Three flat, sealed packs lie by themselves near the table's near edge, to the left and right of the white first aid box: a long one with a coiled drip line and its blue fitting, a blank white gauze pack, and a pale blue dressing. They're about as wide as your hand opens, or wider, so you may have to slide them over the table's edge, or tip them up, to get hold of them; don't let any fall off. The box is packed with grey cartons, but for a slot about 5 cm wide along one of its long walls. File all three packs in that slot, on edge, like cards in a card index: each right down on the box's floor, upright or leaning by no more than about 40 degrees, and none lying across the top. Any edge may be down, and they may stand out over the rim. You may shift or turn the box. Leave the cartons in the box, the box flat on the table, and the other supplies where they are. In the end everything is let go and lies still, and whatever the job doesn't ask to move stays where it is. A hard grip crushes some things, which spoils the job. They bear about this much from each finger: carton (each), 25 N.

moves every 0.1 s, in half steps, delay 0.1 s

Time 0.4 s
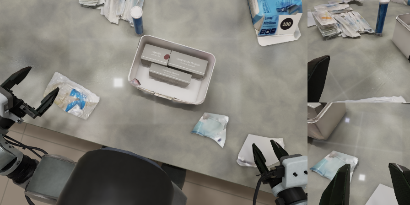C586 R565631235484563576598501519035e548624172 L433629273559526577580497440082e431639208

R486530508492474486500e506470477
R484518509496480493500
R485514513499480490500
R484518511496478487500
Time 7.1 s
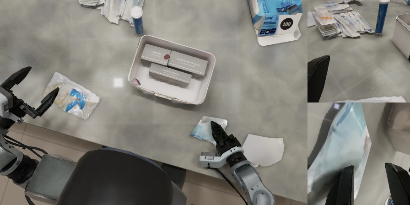C586 R544666244468560574476420555031e552617171 L433629273559526577580497440082e431639208

R492510461
R492512459
R490512459
R490510459
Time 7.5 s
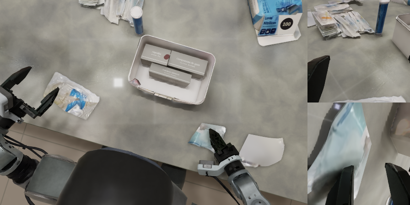C586 R542666239469560574476420554031e550614167 L433629273559526577580497440082e431639208

R490510459
R491510463
R492512465
R493512469
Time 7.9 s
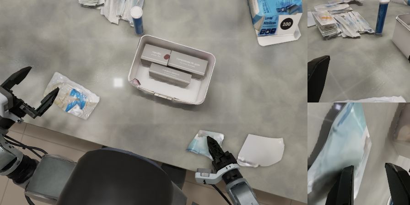C586 R541666233469560574475420554031e548612163 L433629273559526577580497440082e431639208

R493512469
R493512471
R493510471
R494510473
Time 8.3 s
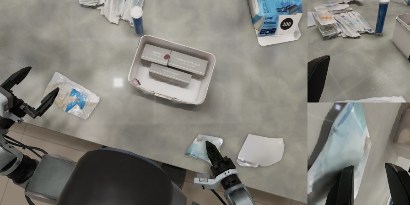C586 R540666230469559574475420554031e546610162 L433629273559526577580497440082e431639208

R494510475
R495512476
R495512476
R495512476
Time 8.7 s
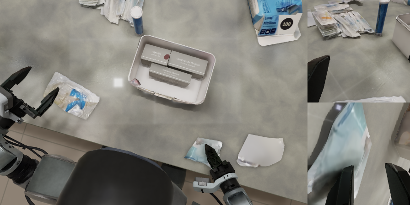C586 R539666228469560574475420554031e545609160 L433629273559526577580497440082e431639208

R495512476
R496512478
R496512478
R496512478
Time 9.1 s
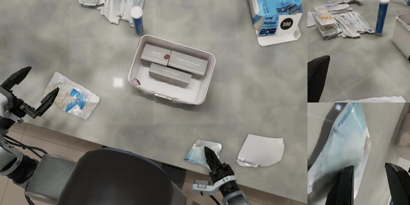C586 R539666226469559574475420554031e544608160 L433629273559526577580497440082e431639208

R495512476
R495512476
R495512476
R496510478
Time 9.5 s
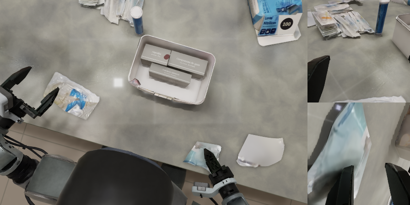C586 R538666225469559574475420554031e544607159 L433629273559526577580497440082e431639208

R496510478
R494510479
R494512481
R495512485
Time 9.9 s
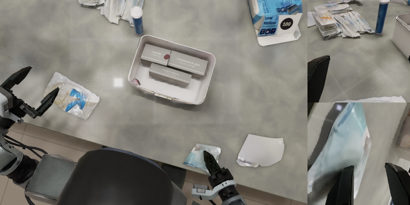C586 R538666223469560574474420554031e543607158 L433629273559526577580497440082e431639208

R498512486
R498512486
R496512487
R496510487
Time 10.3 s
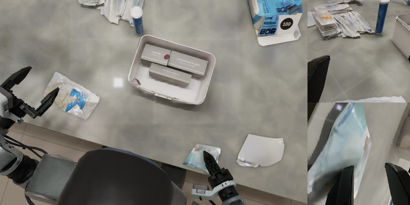C586 R538666223469560574474420554031e543607158 L433629273559526577580497440082e431639208

R497508488
R497508490
R497508490
R497508490
R494508479
R490508467
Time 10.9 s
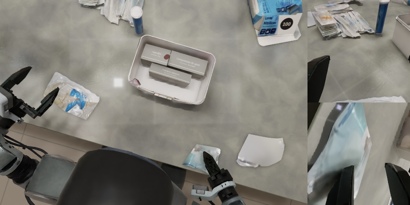C586 R538666222469560574475420554030e542606158 L433629273559526577580497440082e431639208

R491508463
R493506471
R496506478
R497494484
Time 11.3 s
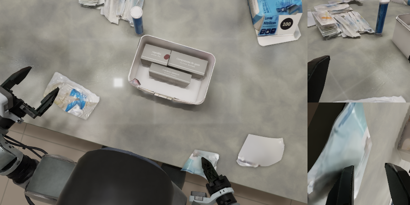C586 R537666218469560574475420554030e541604156 L433629273559526577580497440082e431639208

R499482490
R501470489500502500500
R503460495506506500500
R504464493511510503510
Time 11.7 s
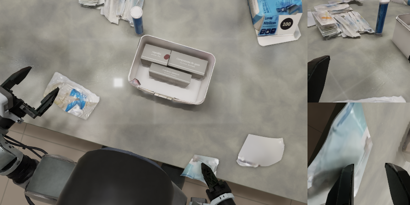C586 R536665214470564571473423558031e539600155 L433629273559526577580497440082e431639208

R509476487513514502510
R511486486513512500506
R511492480510512499500
R510494476511512501500
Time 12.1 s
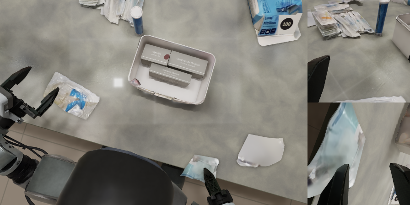C586 R537661211474560576479420556040e536597154 L433629273559526577580497440082e431639208

R508496479511512501500
R505496475509512502500
R507496473509514502500
R507496475509514502500
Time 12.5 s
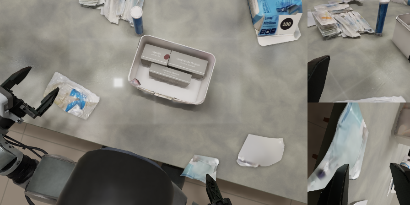C586 R539661206480556580483417554041e533596153 L433629273559526577580497440082e431639208

R507496475509512502500
R506494471509514502500
R507496473509512502500
R506498471509514502500
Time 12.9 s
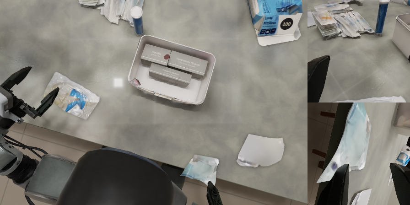C586 R540661202486553584488415551041e530596152 L433629273559526577580497440082e431639208

R507500469509514502500
R507500473509514502500
R505506475511516501500
R506512479513518500500
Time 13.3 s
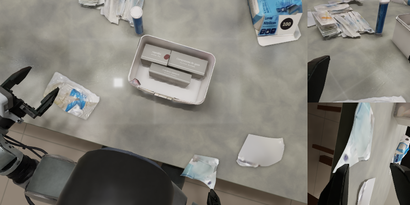C586 R541661197493549587493413548041e527597152 L433629273559526577580497440082e431639208

R505514482511518501500
R504520486509516502500
R502524491509516502500
R503524495509514502500
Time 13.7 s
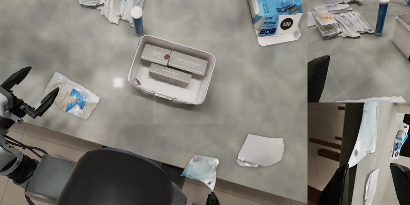C586 R542664194502543590498410543041e525602152 L433629273559526577580497440082e431639208

R500520500507512502500
R502518506506510500500
R500516508506510500500
R502512508506508500500
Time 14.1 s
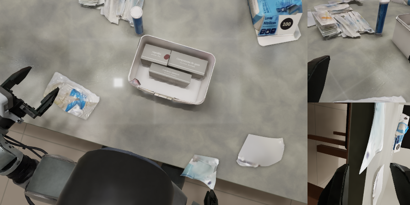C586 R543668195508540591502408540041e524607153 L433629273559526577580497440082e431639208

R501506510504506501500
R502502512
R500500515
R503498516
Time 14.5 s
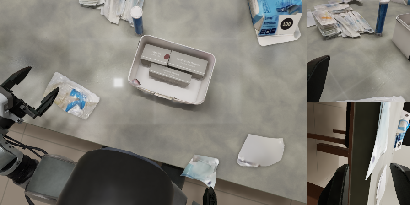C586 R543670197509539591503408539041e523609153 L433629273559526577580497440082e431639208

R503498516
R504498513
R503496512
R503496512
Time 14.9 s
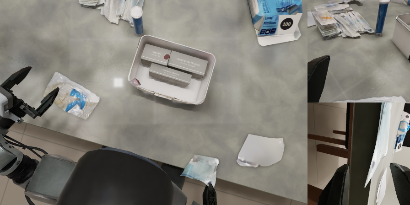C586 R543671199509540591503408540041e523610154 L433629273559526577580497440082e431639208

R503494512
R504496513
R504496513
R503496512504504501500
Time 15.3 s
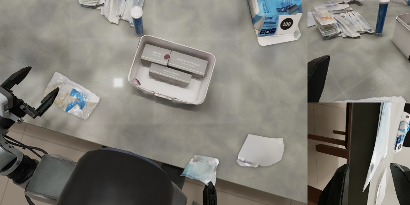C586 R543671200509540591502408540041e523610154 L433629273559526577580497440082e431639208

R503494512504504501500
R504494513
R502494514
R504494513
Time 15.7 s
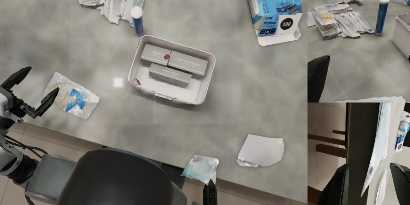C586 R543671201509540591503408540041e523610154 L433629273559526577580497440082e431639208

R504494513
R503494510
R502494508
R504494505
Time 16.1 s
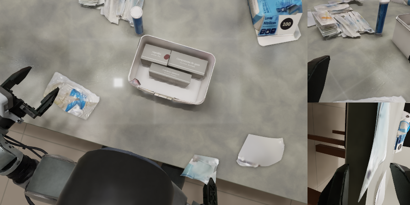C586 R543671203509540591503408540041e523610154 L433629273559526577580497440082e431639208

R503496503
R503496503
R503496503
R503496503
R501496502
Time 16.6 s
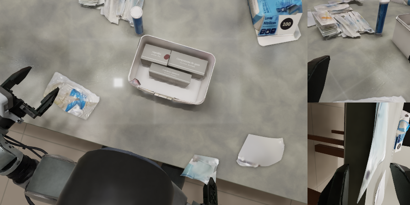C586 R543671203510539592503408539041e523610154 L433629273559526577580497440082e431639208

hold
hold
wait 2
R495500504500500500478
R488500508500500500478
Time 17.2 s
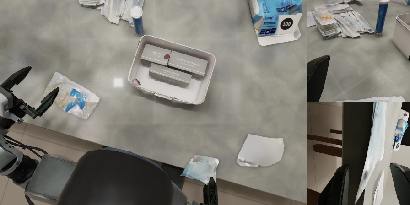C586 R543670204511538592503407537036e523610154 L433629273559526577580497440082e431639208

R489500505498500501470
R492500500498498499481
R497502497496498499493
R497508490490500501500
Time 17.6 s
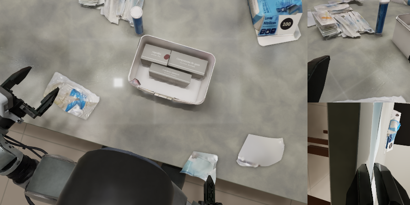C586 R542668206511533594503406533006e522610154 L433629273559526577580497440082e431639208

R497502488490500501500
R498498488490500501500
R498478488490498501497
R501456489490498501498
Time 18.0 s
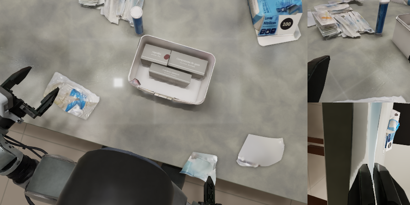C586 R542666205511534594503406533003e521608153 L433629273559526577580497440082e431639208

R508444519494498500498
R516438554
R514460548
R507480523
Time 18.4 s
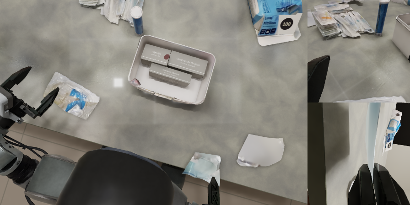C586 R543658208511538592503407538003e521601151 L433629273559526577580497440082e431639208

R504496505
hold
hold
hold
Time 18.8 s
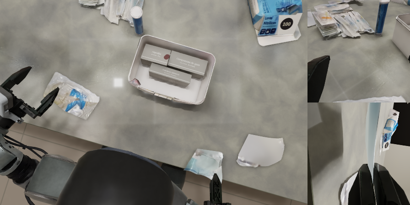C586 R544656210511537592504407537003e521600151 L433629273559526577580497440082e431639208

hold
hold
hold
R496474535507490508498
R491450569515478516498
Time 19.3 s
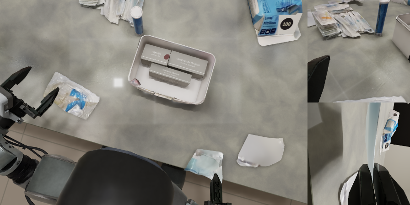C586 R544656211510538592503407537003e523600151 L433629273559526577580497440082e431639208

R488430600520472525498
R488426608519472528498
R489442583513482523498
R493460552507490517498
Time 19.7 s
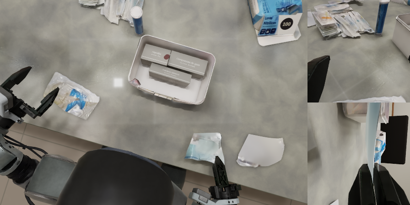C586 R542646226490530595510405531003e533600153 L433629273559526577580497440082e431639208

R496474535503496512498
R495478533503494510498
R496478535503494510498
R498478534503494510498
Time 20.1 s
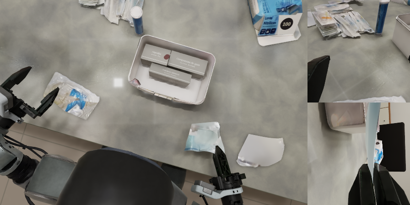C586 R541642232483528595516406531003e538600155 L433629273559526577580497440082e431639208

R498476534505494509498
R500480529504494507498
R498480530502496508498
R496482530500496508498
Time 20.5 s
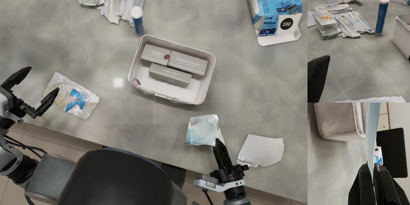C586 R540639237478527594520407531003e543601157 L433629273559526577580497440082e431639208

R495478533501496510498
R496478535499494511498
R496478535499494511498
R496478535499496511498
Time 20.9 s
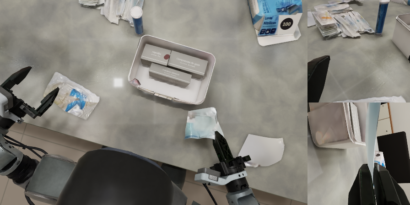C586 R539636242472527592524409534003e547601160 L433629273559526577580497440082e431639208

R496478535501496510498
R497482526500496506498
R495484526498496507498
R494484529496496507498
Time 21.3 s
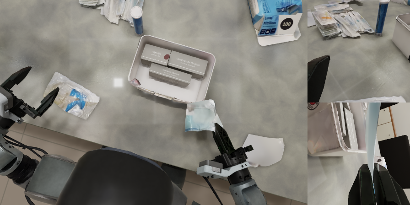C586 R538634246468527591528411537003e551602163 L433629273559526577580497440082e431639208

R493480533497496509498
R491480532495496512498
R491482534495496512498
R491480534495496510498
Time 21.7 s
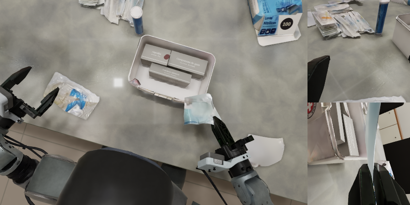C586 R536632251464529588532415541003e555602167 L433629273559526577580497440082e431639208

R493484527496498507498
R493484525494498508498
R490484528492498509498
R487482533490496509498
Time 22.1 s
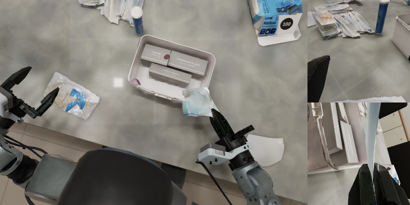C586 R535630256460531586535419546003e559602171 L433629273559526577580497440082e431639208

R487484533490496509498
R489484533488498510498
R493488525492498507498
R490488524489498505498
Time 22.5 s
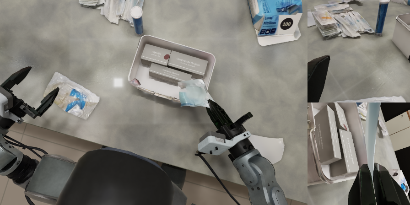C586 R532628261456535583538424553003e563600178 L433629273559526577580497440082e431639208

R489486526487498506498
R486484529483500507498
R484486530483500507498
R488490522487500504498
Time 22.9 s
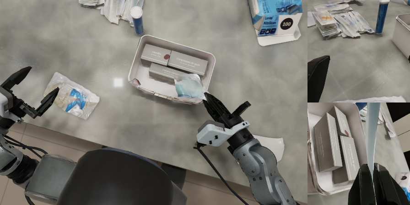C586 R529626265453541578540431560003e566598184 L433629273559526577580497440082e431639208

R489492520484500503498
R485492521480500502498
R481488527477500501498
R489500518477502501498
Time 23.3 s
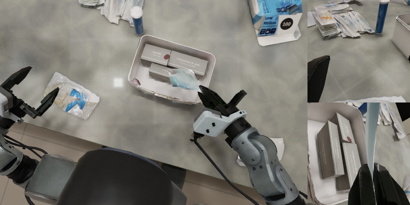C586 R526624269451547573541438567003e568596192 L433629273559526577580497440082e431639208

R489504514475504499498
R488502514472504496498
R482494518473502493498
R497506509477504494498
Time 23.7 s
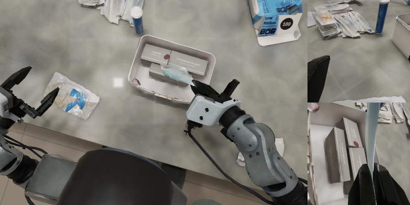C586 R521623271450557565540449576003e569597201 L433629273559526577580497440082e431639208

R498506509479506492498
R498498513480506489498
R488488516481504487498
R502498512485506490498
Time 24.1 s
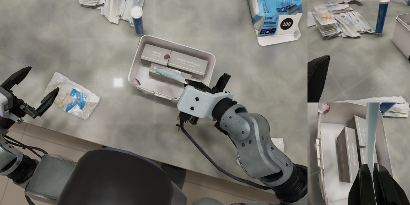C586 R518625272452568555538459583003e568597211 L433629273559526577580497440082e431639208

R501496510486506488498
R499492511485506486498
R493486512485504484498
R501490510488508487498
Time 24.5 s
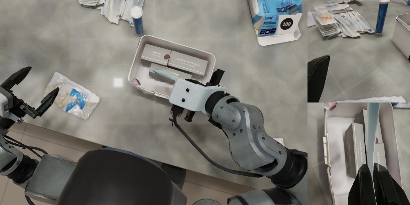C586 R516626271458578546535467588003e565595220 L433629273559526577580497440082e431639208

R503490510490508486498
R498488509489504484498e477462536
R499486511489504483498e473456535
R499488511492504486498
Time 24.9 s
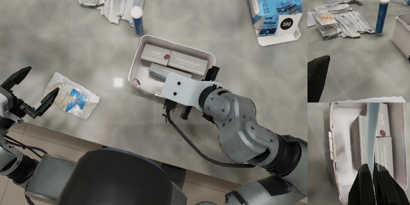C586 R515626271466586538534473590003e561592228 L433629273559526577580497440082e431639208

R496492507491504484498
R496488507490504482498
R498486509489504478498e464450527
R501486510493504483498e474452516
